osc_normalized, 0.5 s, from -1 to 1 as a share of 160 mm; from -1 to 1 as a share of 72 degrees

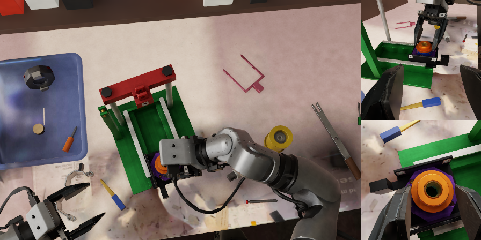R 253 35 65, 0 69 -72, 100 0 0, 44. L 182 180 135, 42 -88 -19, -90 -43 0, 57. Camera 107 22 899, 27 -3 -96, -9 -100 0

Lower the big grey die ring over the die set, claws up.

[-0.001, 0.007, 0.004, -0.004, -0.003, 0.004, -0.44, 0.000, 0.000, 0.000, 0.000, 0.000, 0.000, -0.41]
